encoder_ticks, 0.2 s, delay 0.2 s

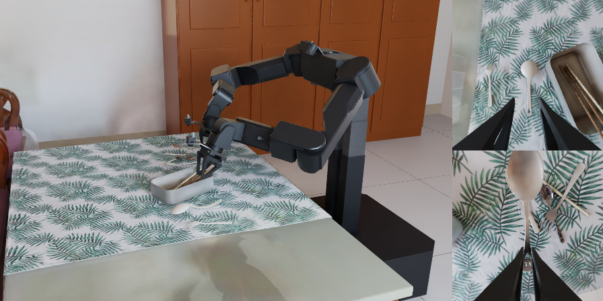R joints -69 35 83 -105 -125 -89 21, 444 -196 82, 24 -11 -96, -36 -93 1, 13. L joints 56 -29 -63 87 48 51 -74, 573 183 127, 50 5 -87, 3 -100 -4, 40. Camera 1042 1681 782, -33 -88 -34, -94 35 0
1266,2443,2997,857,624,1032,2290,13,2691,1722,1333,3040,2598,2624,1207,40

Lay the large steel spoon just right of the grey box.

1241,2428,3033,878,629,1062,2296,0,2691,1722,1333,3040,2598,2624,1207,41
